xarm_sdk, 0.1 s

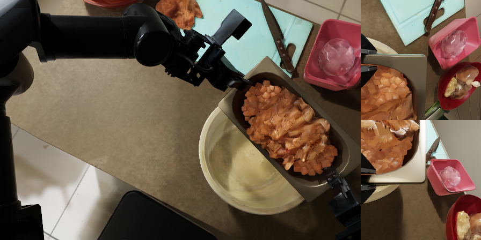R 431 -277 216, 67 27 -69, -5 -91 -41, 16. L 543 17 215, 33 -66 -68, -54 -72 43, 17. Camera 224 25 902, 22 12 -97, 49 -87 0
right.set_servo_cartesian([431.3, -277.4, 216.0, -149.1, -36.4, -23.0])
right.set_gripper_position(129)
left.set_servo_cartesian([543.5, 17.2, 215.0, 147.4, -36.1, -16.2])
left.set_gripper_position(134)

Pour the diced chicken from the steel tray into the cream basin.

right.set_servo_cartesian([433.3, -277.6, 219.8, -148.7, -36.9, -23.3])
right.set_gripper_position(0)
left.set_servo_cartesian([545.5, 16.1, 219.1, 147.0, -36.7, -15.8])
left.set_gripper_position(0)
